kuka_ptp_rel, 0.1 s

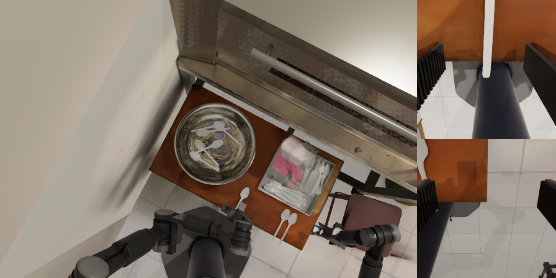R joints -45 71 64 -91 46 134 36, 422 -289 128, -21 0 -98, -1 -100 0, 72. L joints -109 -108 156 -97 -13 121 -74, 345 45 35, 0 0 -100, 0 -100 0, 60. Camera 453 240 1517, 8 3 -100, 46 -89 1

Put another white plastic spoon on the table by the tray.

R: GRIP(74.6)
L: PTP_REL {A1 -0.46, A2 -0.53, A3 -0.32, A4 -0.11, A5 -0.46, A6 1.03, A7 -0.05}
L: GRIP(74.8)
